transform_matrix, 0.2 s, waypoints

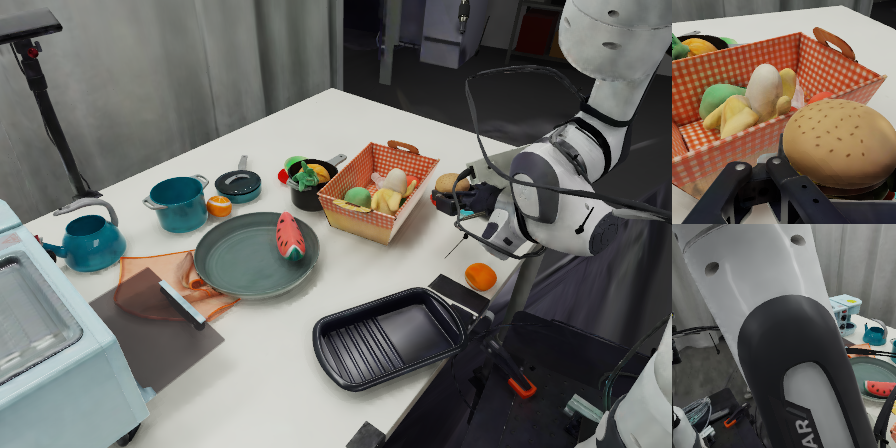R 387 -391 119, 80 -49 -35, -53 -85 0, 62. Camera 182 399 642, 41 -68 -61, -86 -51 0
matrix: 0.295 -0.526 0.798 0.387 -0.181 -0.851 -0.494 -0.391 0.938 0.002 -0.346 0.119; gripper: 0.062

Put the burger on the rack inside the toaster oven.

matrix: 0.294 -0.504 0.812 0.391 -0.169 -0.864 -0.475 -0.358 0.941 0.003 -0.339 0.139; gripper: 0.021
